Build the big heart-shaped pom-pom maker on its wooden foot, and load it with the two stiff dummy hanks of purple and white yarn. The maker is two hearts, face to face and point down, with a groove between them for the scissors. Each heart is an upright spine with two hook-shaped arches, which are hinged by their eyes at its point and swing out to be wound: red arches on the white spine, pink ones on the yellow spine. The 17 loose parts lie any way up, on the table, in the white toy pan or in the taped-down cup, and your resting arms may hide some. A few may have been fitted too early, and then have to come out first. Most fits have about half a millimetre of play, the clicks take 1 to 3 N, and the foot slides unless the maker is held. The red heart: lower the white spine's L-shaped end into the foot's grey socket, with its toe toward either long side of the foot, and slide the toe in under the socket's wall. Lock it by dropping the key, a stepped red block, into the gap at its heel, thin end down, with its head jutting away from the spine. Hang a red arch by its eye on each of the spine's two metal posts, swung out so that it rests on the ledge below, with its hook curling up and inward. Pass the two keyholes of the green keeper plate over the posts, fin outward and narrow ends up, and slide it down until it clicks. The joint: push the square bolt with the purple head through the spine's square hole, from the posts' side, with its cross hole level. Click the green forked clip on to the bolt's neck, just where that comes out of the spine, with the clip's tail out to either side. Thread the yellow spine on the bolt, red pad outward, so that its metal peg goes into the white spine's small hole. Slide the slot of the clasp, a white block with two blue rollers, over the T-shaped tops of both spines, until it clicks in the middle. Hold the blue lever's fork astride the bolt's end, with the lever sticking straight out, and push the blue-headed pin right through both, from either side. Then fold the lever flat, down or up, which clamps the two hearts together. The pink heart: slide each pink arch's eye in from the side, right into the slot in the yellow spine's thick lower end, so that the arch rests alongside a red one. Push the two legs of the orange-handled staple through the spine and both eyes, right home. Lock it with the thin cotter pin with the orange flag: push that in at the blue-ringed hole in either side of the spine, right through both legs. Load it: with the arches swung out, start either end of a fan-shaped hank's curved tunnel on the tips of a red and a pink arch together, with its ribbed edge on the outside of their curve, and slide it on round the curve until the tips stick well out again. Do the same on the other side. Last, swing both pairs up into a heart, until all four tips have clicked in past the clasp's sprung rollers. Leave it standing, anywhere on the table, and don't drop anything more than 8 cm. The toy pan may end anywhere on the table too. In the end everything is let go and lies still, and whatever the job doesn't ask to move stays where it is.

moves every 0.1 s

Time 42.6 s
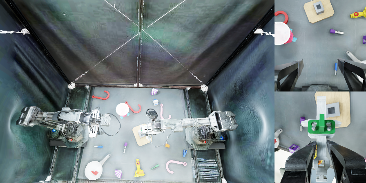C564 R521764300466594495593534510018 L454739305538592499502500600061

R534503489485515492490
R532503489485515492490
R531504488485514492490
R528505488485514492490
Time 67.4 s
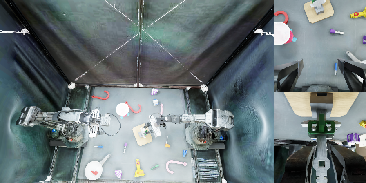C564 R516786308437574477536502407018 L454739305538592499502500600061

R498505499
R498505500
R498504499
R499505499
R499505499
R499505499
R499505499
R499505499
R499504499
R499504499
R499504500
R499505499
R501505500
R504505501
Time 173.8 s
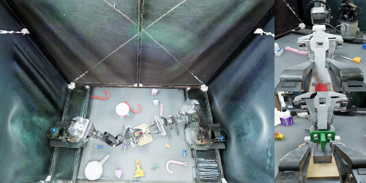C564 R523792309407501462462503593029 L519784308593513535465499594017

R499497501501500501471
R499498501501501501471
R500499500500500500485
R501499499500500500494
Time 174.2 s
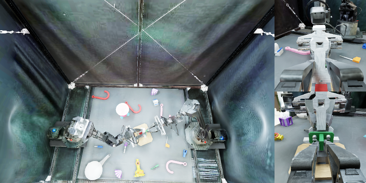C564 R522791310407500463463502593007 L519784308593513535465499594017

R501499499500500500494
R500499499500500501494
hold
R501499498
hold
R501500498
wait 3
R501499499
R500496500
R500496499
R500494499
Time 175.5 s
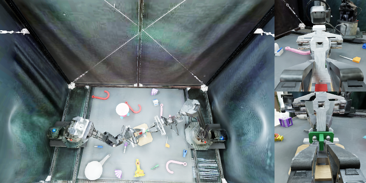C564 R522791310407500463463502593007 L519784308593513535465499594017

R500494500
R500494499
R500495500
R500497500
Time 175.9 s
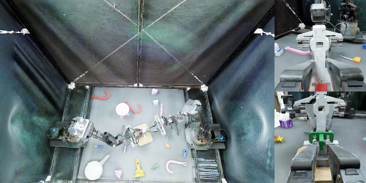C564 R522789310407500463463502593007 L519784308593513535465499594017

R500498499
hold
hold
hold
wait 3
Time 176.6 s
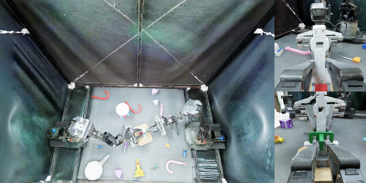C564 R522789310407500463463502593007 L519784308593513535465499594017

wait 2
R503500500
R505500501
R506500503
R507500504
R508500505
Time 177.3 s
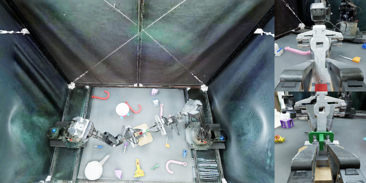C564 R523789310407500462462502593007 L519784308593513534465498594017

R510500504
R509501505
R509501505
R508501505
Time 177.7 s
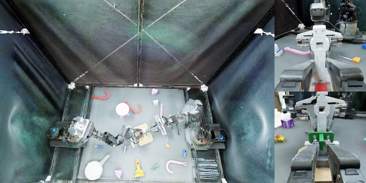C564 R523789309408500462462501592007 L520784308593512534466498594017

R508501505 L498502501
R508501505
R507501505
R507501505 L499501501
R507501506 L499501502
R507501505 L499501501
R507501505 L498502501
R507501505 L498500501
R507500505 L498501501
R507500505 L499501501
R507501505 L498500501
R505501504 L498501501
R503500504 L499501502
R502501502
R501501502 L498502501
R501501502 L498501501
R501501503 L498501501
R501501503 L498500501
R501500502 L498501501
R501501502
R501501503 L498501502
R501501503 L498502501
R501501503 L498501502
R501500503
R501500503 L499500502
R501501503 L498501501
R501501503 L498500501
R501501502
R501502503
R500503503
R500502502 L498501502
R500503503 L498501502
R501503502 L499500502
R501503502
R501503502 L499500502
R500503503
R501503502 L498501502
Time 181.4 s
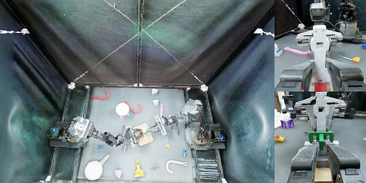C564 R523789310407500462462502593007 L520784308593512534466498594017

R500502503 L498501502
R500503503 L499500502
R501503503 L499500502
R501503502 L499500502
R500503503 L498501502
R500502502 L498501502
R500502502 L499500502
R501503502 L498501502
R500503502 L498501502
R499503502 L498501502
R499504503 L498501502
R499504503 L498501502
R499504502 L499500502
R500503503 L498501502
R500503503 L498501501
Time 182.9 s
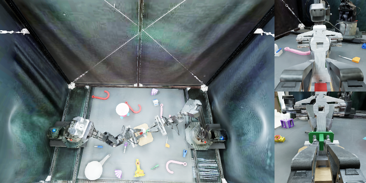C564 R523789310407499463463502593007 L520784308593512534466498594017

R501503503 L499500502
R501503503
R501503503
R501503503
R501504503
R501503502 L498501501
R500503503 L498501502
R500503502 L499500502
R500503502 L499500502
R501503503 L499500502
R500503502 L498500502
R500503502 L498501502
R500503502 L499500502
R500503503
R500502503501500498494 L498501501
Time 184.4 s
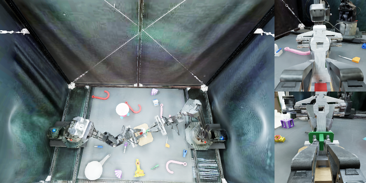C564 R523789310407499462462502593007 L520784308593512534466498594017

R500502503502500497494 L498501501
R499501503503500497494 L498501502
R499500503503501497494 L499500502
R500500503502501497494 L498501502
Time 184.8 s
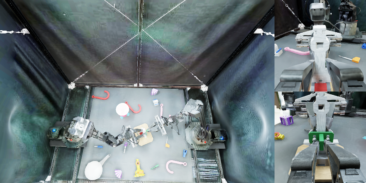C564 R523790310408503462462500592007 L520784308593512534466498594017

R501499503 L498501502
R501499503
R501498503 L499500502
R501498503
R501499503 L498501502
R501499503
R501499503 L499500502
R501499503
R501498503 L498501502
R501499503 L499500502
R501499503 L498501502
R501498503
R501499503 L499501502
R501499503 L499500502
R501499503 L499499502
R501499503
R501498503 L498501502
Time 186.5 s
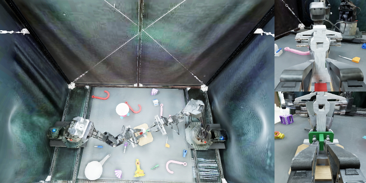C564 R523790310408505462462500592007 L520784308593512534466498594017

R501498502 L499500502
R501498502 L499500502
R501499502 L498501502
R500499501 L498501502
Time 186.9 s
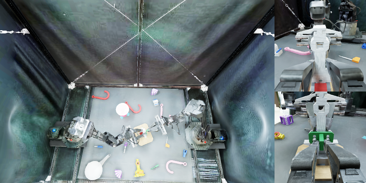C564 R523789310408504462462500592007 L520784308593512534466498594017

R500499502 L499501502
L498501502
R499498502 L498501501
L499500502
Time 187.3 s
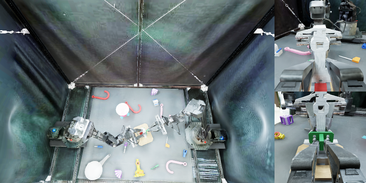C564 R524789310408505462462500592007 L520784308593512534466498594017

L498501502
L499500502
R499499501 L499500502
L499501502
L498501502
L498501502
L499500502
hold
L499500502
L498501502
L499500502
L498501502
L498501502
hold
L499500502
R502499501
R504500502
R506499503
R507499504
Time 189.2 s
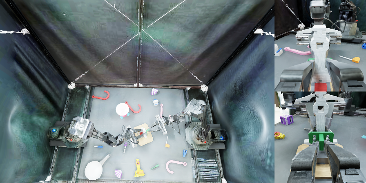C564 R525789311407505462462500593007 L520784308593512534466498594017

R508499503 L498501502
R508500502 L498501502
R506503500 L499500502
R504503498
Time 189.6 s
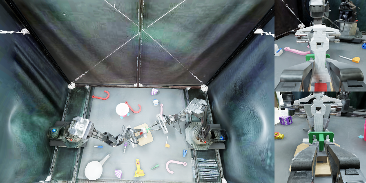C564 R526788312407504463463500593007 L520784308593512534466498594017

R503503498
R503503498
R503503498
R503503498 L499501501
R503503498 L498501502
R502503498
R502503498
R503503497
R503503497
R502503498
R502503498
R513496503
R523489508
R511485519503502496494
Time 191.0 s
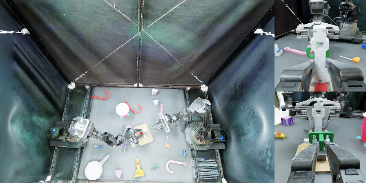C564 R530784315407504464464499593007 L520784308593512534466498594017

R494487525506505493494
R485489522508505492494
R481493527509507492494 L499501501
R480496532509510491494
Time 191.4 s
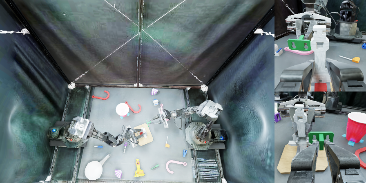C564 R526780325405515473472493596007 L520784308593512534466498594017

R482499529507509492494
R482498531507510493494
R482497534507512493494
R484497531507511494494
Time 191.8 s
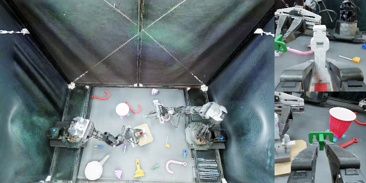C564 R521780335404525486483487598007 L520784308593512534466498594017

R486496534506512493494 L498501501
R486496537506513493494
R488495532505511494494
R489495532504512493494
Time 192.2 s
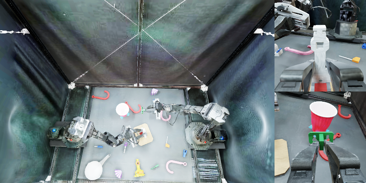C564 R517779348406534505498481598007 L520784308593512534466498594017

R490493537504515493494
R491493529503512495494
R493493532503513494494
R494491536503516492494 L499500502
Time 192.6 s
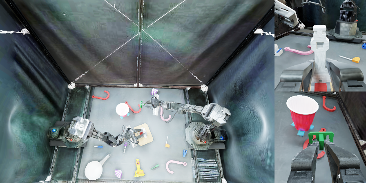C564 R516778358410540519511478597007 L520784308593512534466498594017

R495493527502511494494
R497492524501512493494
R498492529501515492494
R500492530499517490494
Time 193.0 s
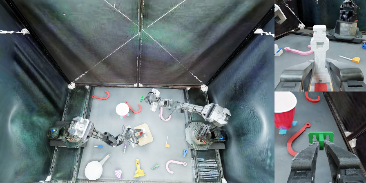C564 R516777370422550538528475593007 L519784308593512534466498594017

R503492527497518489494
R505495522495517488494
R506495517494517488494
R508499509492515487494
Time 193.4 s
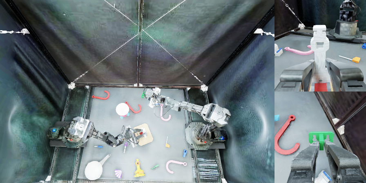C564 R520776377440564549544475586007 L519784308593512534466498594017

R508502504491514486494
R508505497489512486494
R508507491487511485494
R508508485486508485494
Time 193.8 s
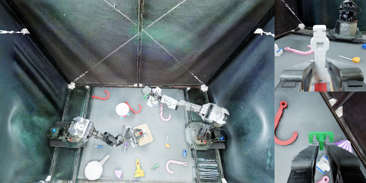C564 R525779376460580546553479582007 L519784308593512534466498594017

R508508480485507485494 L499500502
R507509474485505485494
R506508471484503485494
R505509467483501485494 L499500502
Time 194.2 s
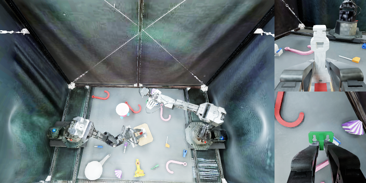C564 R529782368477592533555485582007 L519784308593512534466498594017

R505509465483500486494
R505511463483498486494
R505513463483497487494
R502509476489497491494
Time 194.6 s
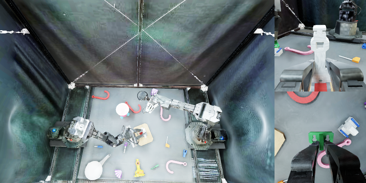C564 R532787353494599510553495585007 L519784308593512534466498594017

R501515482492498494494
R502521484493498494494
R504525483493497494494
R505522485494497494494
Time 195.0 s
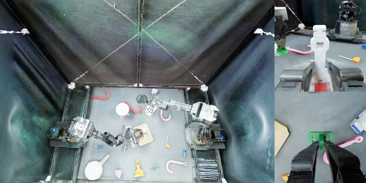C564 R534793348499600501552500585007 L519784308593512534466498594017

R503520491497497496494
R501518497
R500516499
R500514499 L499500502
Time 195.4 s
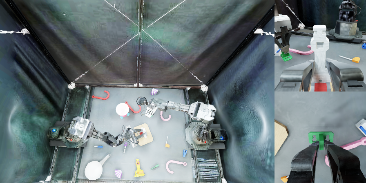C564 R534798347501600499551501586007 L519784308593512534466498594017

R500513499
R500512499
R500511500
R500511499
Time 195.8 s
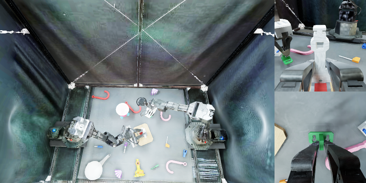C564 R534802347501600499551501586007 L519784308593512534466498594017

R501510499
R501506499
R500504499
R500503500
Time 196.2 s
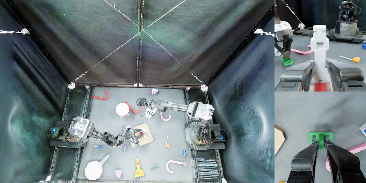C564 R534803346501600499551501586007 L519784308593512534466498594017

R500503499
R500503499 L499501501
R500503499
R500502500 L498501501
R500502499
R500502499
R500502499
R500503499 L499500502
R500503499
R500502499 L499501502
R500502499
R500502499
R500503499 L499500502
R500503499
R500503499 L499500502
R501505499 L499500502
R500508499
R500509500 L499500502
R501510500
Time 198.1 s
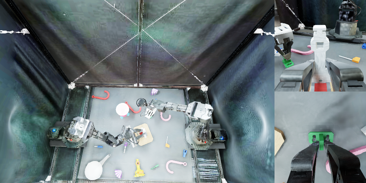C564 R534805346501600499551501586007 L519784308593512534466498594017

R501510499 L499500502
R502511499 L499500502
R501507500
R500504499 L499501502
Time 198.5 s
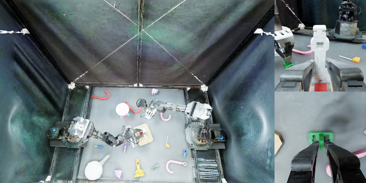C564 R534807346501600499551501586007 L519784308593512534466498594017

hold
hold
L499501501
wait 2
L498501502
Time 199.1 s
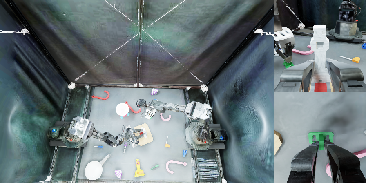C564 R534808346502600499550500586007 L519784308593512534466498594017

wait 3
L499501502
hold
L499500502
R500502500 L499500502
R500502500 L499500502
R500502500500500500516
R501502500500500500516
R500501500500500500512
R499498501 L498502501
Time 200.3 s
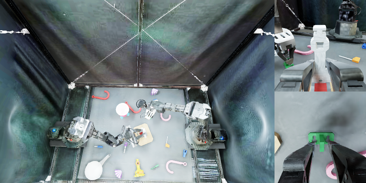C564 R534809346503600499550500587021 L519784308593512534466498594017

R500498501
R500498501
R499497501 L499500502
R500497501
R500497501
R500498500 L499500502
R499497500
R500497501
R499497501 L499500502
R499497501
R500498501
R500498500 L499500502
R500497501
R500498501
R500497501
R499497501
R500497501
R500497501 L499500500
R500498501
R500497501 L499500500500500500517
R499497501 L499501500500500500517
R500497501 L499500500500500500512
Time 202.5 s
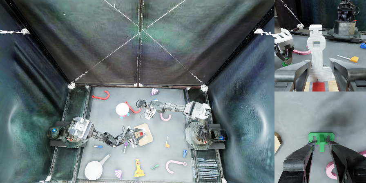C564 R534809346503600499550500587021 L519784307593512534466498594032

R500498501 L499499503
R500498501 L499500503
R500498501 L499500503
R500497501 L499500504
R500497501 L499500503
R499497502 L499500503
R499497501 L499500504
R499497502 L499500504
R500497501 L499500504
R500497501 L500500504
R499497502 L499499504
R500497501 L499500504
R500497501 L499500503
R500497501 L499500504
R500498501 L499500504
R500498501 L499500504
R500497501 L499500503
R500497501 L499499504
R500497501 L499500504
R500497501 L499500504
R500497501 L499500504
R500497501 L485499499
R499497501 L472497493
R499497502 L476497494
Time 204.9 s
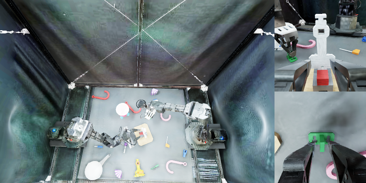C564 R534809346503600499550500587021 L513788306592517534466496594033

R500498501 L483475490500499495511
R500498501 L485458489501499493511
R500498501 L489440490503498494506
R500497501 L494430492504498495500
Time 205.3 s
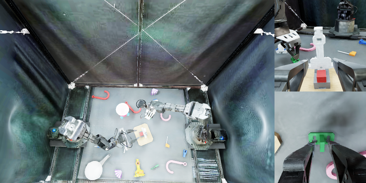C564 R534809346503600499550500587021 L507778303592514536464492593043

R500497501 L502427504504501499500
R500498500 L510427512504504502500
R499497501 L516431528505507505500
R500498501 L518436541507508506500
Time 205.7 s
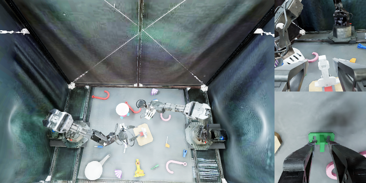C564 R534809346503600499550500587021 L509762305593520531472483594043

R500498501 L514447545509508506500
R500497501 L510455543509508505500
R500497502 L507463535508507503500
R500497501 L502466536509506503500
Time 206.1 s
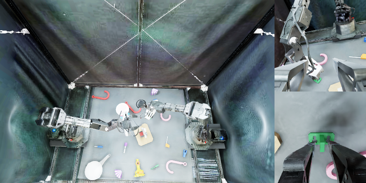C564 R534809346503600499550500587021 L512752320593530523487470594043

R500497502 L498469539511506504500
R500497502 L497471538509504503500
R500497501 L494476539508503504500
R500497501 L491479540509503506500
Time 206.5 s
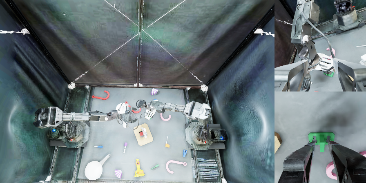C564 R534809346503600499550500587022 L509751331590539519499459591043

R500497501 L489480540508502506500
R500497501 L486482540509501506500
R501498501 L484484540509501507500
R500497501 L482486541509501508500
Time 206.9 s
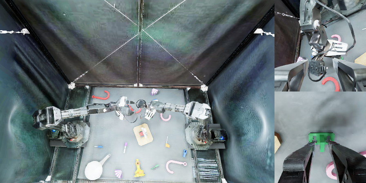C564 R534809346503600499550500587021 L503752343585550518509453588043

R500498500 L479487540507500508500
R500497502 L477489540507500508500
R500497501 L476490539507500508500
R500497501 L475490537505499507500
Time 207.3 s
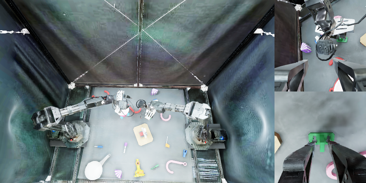C564 R534809346503600499550500587021 L494756354576562519519451585043

R500497501 L474491536505498507500
R500497502 L473492535505498508500
R500498501 L472492534504498508500
R500497501 L470493533503497508500
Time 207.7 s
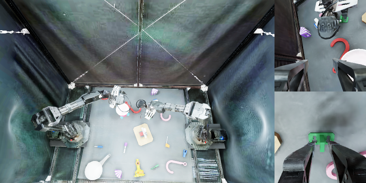C564 R534809346503600499550500587022 L483760364566572520526453585043

R500497501 L470495532503497508500
R500497501 L469497530502497508500
R500497501 L468497529502497508500
R500497501 L467498528501496509500
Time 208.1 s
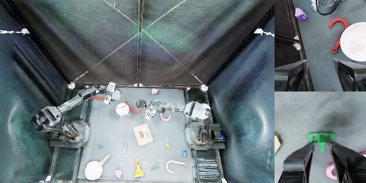C564 R534809346503600499550500587021 L471764371555581520531458586043

R500497502 L466499528501496509500
R500497502 L466500526500496509500
R500497501 L465500525500496509500
R500497501 L465501524499495509500
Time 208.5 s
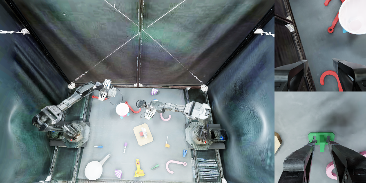C564 R534809346503600499550500587021 L457768377542589518533466588043

R500497501 L464501522499495509500
R500497501 L464501522499495509500
R500497502 L463502520498495509500
R500497501 L463502518498494509500
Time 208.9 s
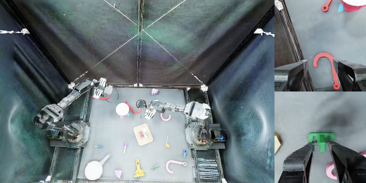C564 R534809346503600499550500587022 L444773380529595514533477591043

R500497501 L462503518498494509500
R501498501 L463505516497494509500
R500497501 L462507514496493509500
R500497501 L462508514496493509500
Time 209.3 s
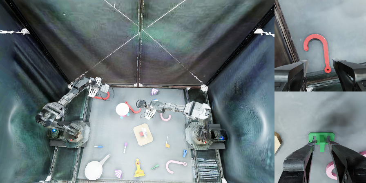C564 R534809346503600499550500587022 L430778382515599507530489595043

R500497501 L465512512496493509500
R500497501 L468515510496493509500
R500497501 L471516509497493508500
R500497501 L479511507498495506500
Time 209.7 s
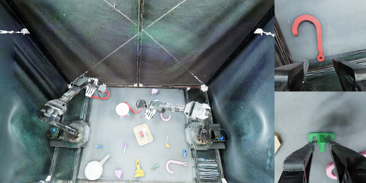C564 R534809346503600499550500587022 L420785383503600500525499597043

R500497501 L489511506500496503500
R500497501 L497513505500497502500
R500497502 L499513505501497501500
R500497501 L500511505
